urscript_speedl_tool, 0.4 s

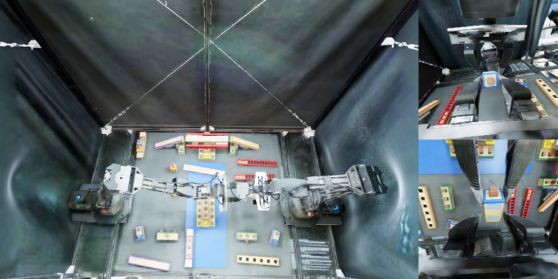R 202 1036 256, -21 97 12, 1 -12 99, 46. L 162 1022 256, 100 4 -1, -1 11 -99, 31. Camera 1233, 1 89 45, 100 -1 0

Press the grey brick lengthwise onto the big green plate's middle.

speedl(in_tool([0.001, 0.001, 0.001, 0.00, 0.00, 0.00]), a=5) # right
rq_move(81) # right
speedl(in_tool([0.000, 0.000, 0.000, 0.00, 0.00, 0.00]), a=5) # left
rq_move(255) # left
